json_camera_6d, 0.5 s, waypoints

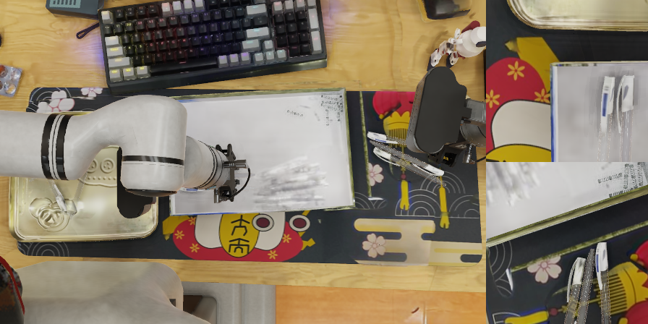R 306 -34 664, 2 9 100, 23 -97 8, 24. L -17 22 703, 20 9 98, -4 -99 10, 18. Camera 714, -4 -10 -99
{"right": {"position": [0.306, -0.034, 0.664], "rotation": [-0.972, -0.232, 0.038, 0.235, -0.969, 0.081], "gripper": 0.024}, "left": {"position": [-0.017, 0.022, 0.703], "rotation": [-0.979, 0.060, 0.192, -0.042, -0.994, 0.097], "gripper": 0.018}}

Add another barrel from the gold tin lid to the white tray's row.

{"right": {"position": [0.306, -0.030, 0.700], "rotation": [-0.972, -0.230, 0.038, 0.233, -0.969, 0.083], "gripper": 0.026}, "left": {"position": [-0.017, 0.022, 0.703], "rotation": [-0.979, 0.061, 0.192, -0.043, -0.994, 0.097], "gripper": 0.018}}
